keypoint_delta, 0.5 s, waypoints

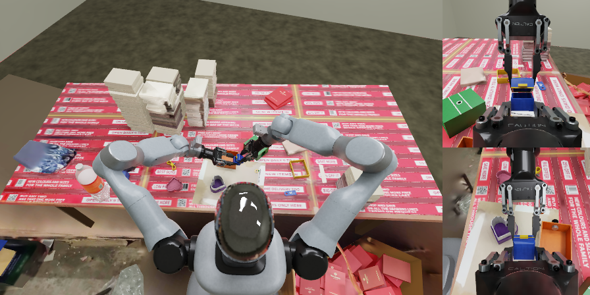R 77 1007 622, -54 84 2, 4 0 100, 36. L 53 1032 623, 91 41 -4, -4 0 -100, 36. Camera 1192, -1 83 56, 100 2 0

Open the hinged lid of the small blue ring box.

R538527498439442538436442467 L493519500514464534511464463
